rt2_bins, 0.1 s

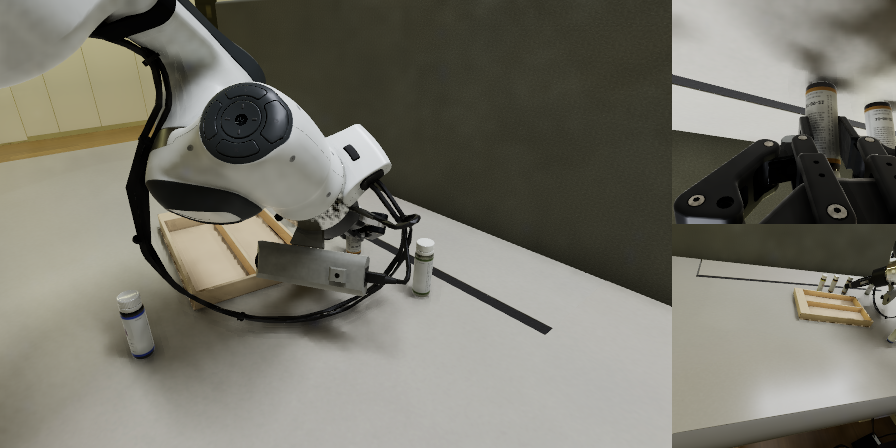R 759 -97 43, 67 37 -65, -49 87 0, 24. Camera 385 -513 334, 57 69 -44, 77 -64 -1

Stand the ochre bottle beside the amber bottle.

0 128 128 127 128 128 128 255
